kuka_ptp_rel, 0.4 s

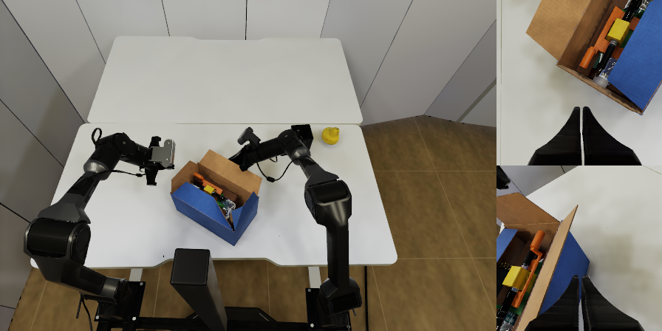R joints 16 130 -99 64 64 -79, 421 8 139, -2 84 -54, 90 -22 -38, 0. L joints -6 89 -71 -26 57 99, 354 192 200, 30 -41 -86, -94 -1 -33, 0. Camera -144 -48 997, 54 0 -84, 4 -100 3

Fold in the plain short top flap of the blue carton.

L: PTP_REL {A1 -2.26, A2 -0.87, A3 2.33, A4 0.24, A5 -2.27, A6 -1.62}
L: GRIP(0.1)
